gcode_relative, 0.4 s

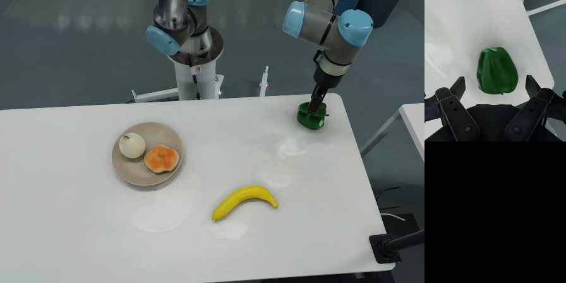R 263 470 91, -1 0 -100, -97 22 1, 88. Camera 883 277 854, -47 -10 -88, -23 97 1

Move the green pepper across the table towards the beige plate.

G91 G1 X0.2 Y1.1 Z-44.9 A0.0 B0.0 C0.0 S88.4
